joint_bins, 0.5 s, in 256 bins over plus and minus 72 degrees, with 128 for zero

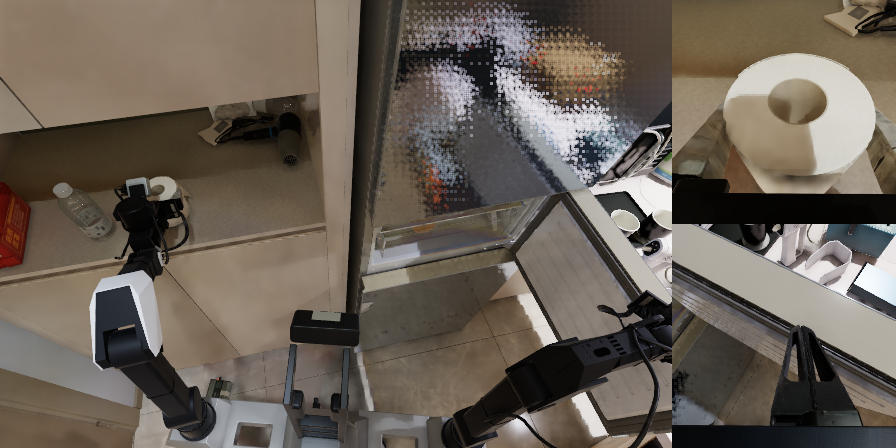R joints -72 90 -87 29 24 -9, 208 -664 368, 58 -60 -55, -72 -70 0, 0. L joints 20 93 -62 -23 -2 -1, 454 456 348, 93 28 -24, 29 -96 -1, 87. Camera -94 -30 1048, 57 4 -82, 6 -100 -1

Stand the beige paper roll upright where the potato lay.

118 146 101 140 125 129 0 128 127 125 132 128 128 117
